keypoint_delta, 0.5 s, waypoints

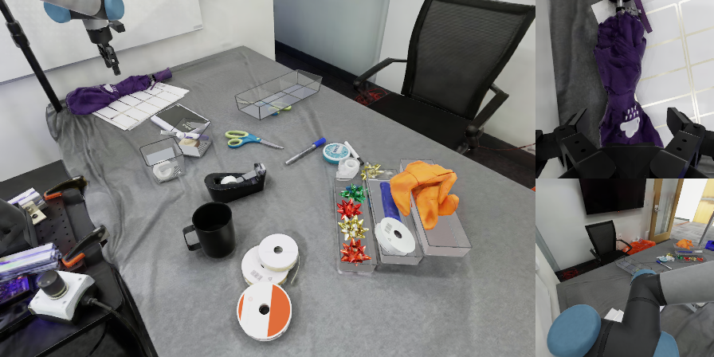R -611 498 1185, 0 100 0, 62 0 -79, 85. Camera 609, -3 68 74, 100 5 0

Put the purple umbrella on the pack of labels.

R480582489496501502505500497
